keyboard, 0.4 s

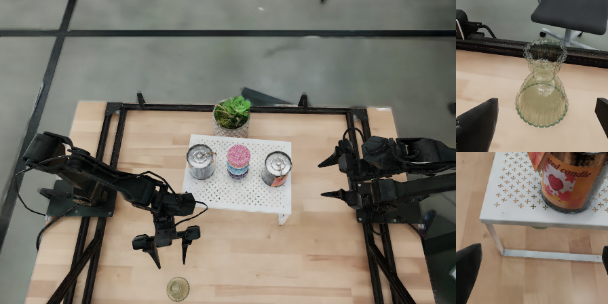R 264 803 301, -74 67 1, 3 1 100, 79. L -159 941 103, 15 50 -85, -99 1 -17, 65. Camera 1041, 0 90 43, 100 0 0

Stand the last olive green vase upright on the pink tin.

L> d1 f2 s4 x1
